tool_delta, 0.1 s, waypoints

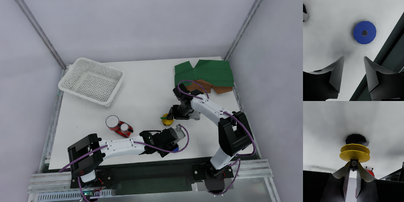R 105 891 379, -21 98 0, 1 0 -100, 17. L 72 913 223, 47 85 25, 49 -1 -87, 49. Camera 959, 0 88 48, 100 0 0

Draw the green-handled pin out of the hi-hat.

R488515479498499490483 L512466463502537500487
